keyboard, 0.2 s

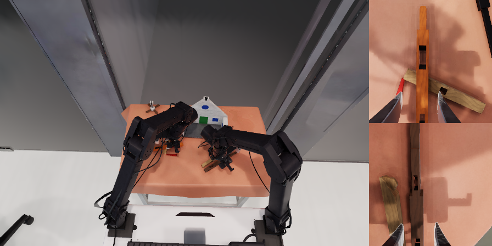R 161 947 436, 12 99 7, 52 0 -86, 30. L -75 934 521, -37 93 -4, -19 -3 98, 38. Camera 991, 0 82 57, 100 0 0

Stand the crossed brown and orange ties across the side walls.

R> a1 f11 w2 x1 L> a1 f8 w1 k1
